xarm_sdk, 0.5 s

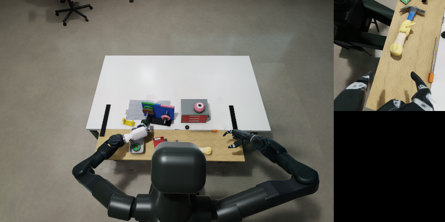R 389 -305 179, -17 47 -87, 95 30 -2, 65, tips 8 80 176, 8 162 189, -5 90 119, -23 94 124, -42 95 121. L 511 198 129, 97 -10 -23, -11 -99 0, 29, tips -14 109 165, -14 163 173, 1 110 113, 22 112 112, 38 116 113. Camera -89 12 1257, 53 4 -85, 4 -100 -1
right.set_servo_cartesian([388.8, -305.1, 179.5, -178.6, -30.0, 106.6])
right.set_gripper_position(610)
right.move_thumb(8.1, 80.2, 176.3)
right.move_index(7.6, 161.7, 188.6)
right.move_middle(-4.5, 90.0, 119.5)
right.move_ring(-23.4, 94.1, 124.4)
right.move_little(-42.0, 95.4, 121.2)
left.set_servo_cartesian([510.9, 198.2, 128.7, -179.1, -76.5, -7.1])
left.set_gripper_position(265)
left.move_thumb(-13.9, 109.1, 164.6)
left.move_index(-13.7, 163.4, 172.8)
left.move_middle(1.0, 109.8, 112.6)
left.move_ring(21.6, 111.8, 112.4)
left.move_little(37.8, 115.5, 112.8)

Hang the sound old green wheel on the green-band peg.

right.set_servo_cartesian([388.7, -304.9, 179.3, -178.6, -30.0, 106.6])
right.set_gripper_position(653)
right.move_thumb(8.1, 80.7, 176.3)
right.move_index(7.6, 161.4, 188.7)
right.move_little(-41.9, 95.4, 121.0)
left.set_servo_cartesian([512.2, 196.5, 136.3, -179.9, -77.7, -7.0])
left.set_gripper_position(0)
left.move_thumb(-13.9, 108.9, 164.6)
left.move_index(-13.8, 164.2, 172.9)
left.move_little(37.8, 115.5, 112.7)
